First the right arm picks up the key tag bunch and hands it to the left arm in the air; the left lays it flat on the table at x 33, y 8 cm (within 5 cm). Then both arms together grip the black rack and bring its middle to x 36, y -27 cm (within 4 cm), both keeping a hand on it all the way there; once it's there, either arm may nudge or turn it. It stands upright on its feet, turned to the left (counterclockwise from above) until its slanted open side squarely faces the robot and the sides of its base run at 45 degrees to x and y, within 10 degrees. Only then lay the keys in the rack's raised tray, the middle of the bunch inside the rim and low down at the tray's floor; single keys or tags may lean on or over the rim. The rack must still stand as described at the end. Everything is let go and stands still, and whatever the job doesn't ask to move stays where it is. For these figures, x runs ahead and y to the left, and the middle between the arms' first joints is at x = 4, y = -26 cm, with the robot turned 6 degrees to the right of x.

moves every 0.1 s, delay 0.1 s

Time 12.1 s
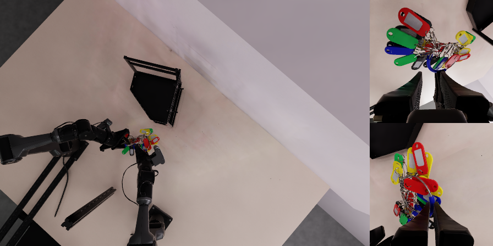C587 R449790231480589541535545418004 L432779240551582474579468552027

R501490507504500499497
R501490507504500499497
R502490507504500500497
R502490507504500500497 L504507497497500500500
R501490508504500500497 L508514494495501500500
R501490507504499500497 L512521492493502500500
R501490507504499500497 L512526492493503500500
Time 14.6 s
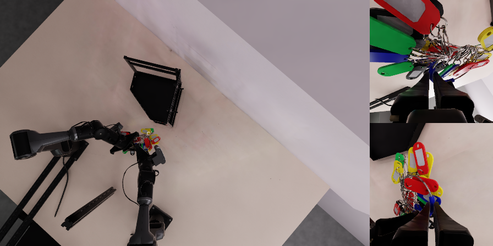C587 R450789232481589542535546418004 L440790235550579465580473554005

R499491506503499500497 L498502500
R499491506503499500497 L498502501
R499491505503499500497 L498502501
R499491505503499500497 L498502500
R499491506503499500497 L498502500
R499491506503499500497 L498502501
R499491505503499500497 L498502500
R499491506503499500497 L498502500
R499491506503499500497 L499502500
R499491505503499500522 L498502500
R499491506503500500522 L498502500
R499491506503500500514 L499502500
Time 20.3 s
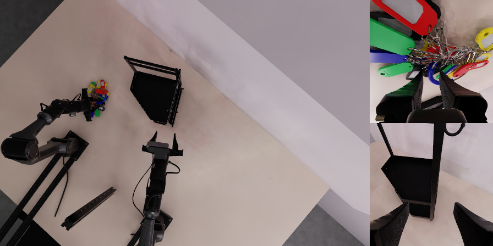C587 R480750253508556582600500490069 L387810294546585525492476597024

R502499500
R501499500
R502499500
R502498500
R502498500
R501499500
hold
L500494500500502499500
L500487500501503498500
L500474505506509499500
L500462512512515500500
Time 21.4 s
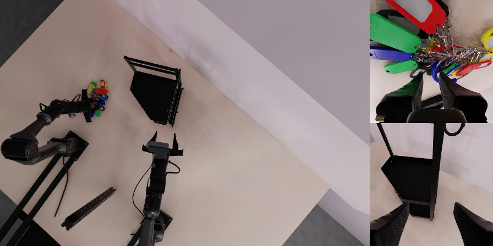C587 R480751253508556582600500490069 L387810292548585522492479597024

L505455520521525502500
L509453524527534504500
L515455527531539505506
L518457527533540506506
L522460527535540506505
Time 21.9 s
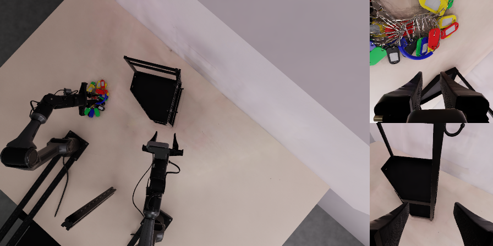C587 R480750253508556582599500490069 L390795299555580525523457587026

L525462525535540505500
L529464524536540505500
L532465524536539504500
L533464523537538504506
L534464522537537503506
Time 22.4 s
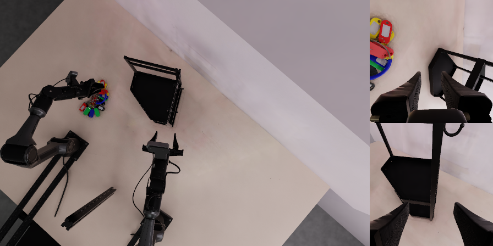C587 R480750253508556582599500490069 L401780309565571527565429529032

L534463519538536503506
L535463518539535503500
L535462516540534503507
L535462514541534502506
L533461514541534502518
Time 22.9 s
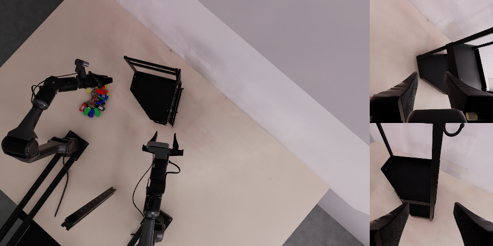C587 R480750253508556582599500490069 L413769316574562525567434467041

L530460514540534502516
L526461513540533502514
L523462511541533502508
L521467508536529501508
L520472506531525500505
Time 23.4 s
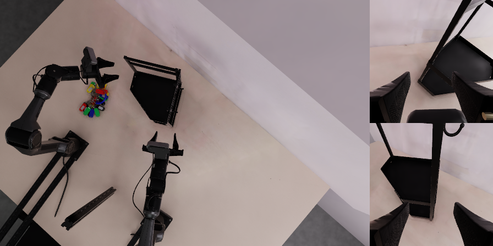C587 R480750253508556582599500490069 L423757322582553519540469414064

L520479504522517499500
L519484502515511499500
L514488501509506499500
L509490501505503499500
L505491502504501499500
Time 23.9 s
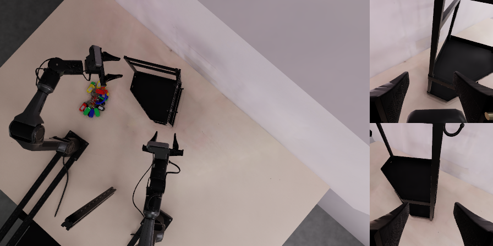C587 R480750253508556582599500490069 L430751323586550513518495402068

L503492502504501499500
L503492502503500499500
L503492502503500499500
L503492502503500499500
L503492502503500499500
L503492502503500499500
L503492502503500499500
L503492502503500499500
L503492502504500499500
L502493502503500499500
L501495502
L500495502
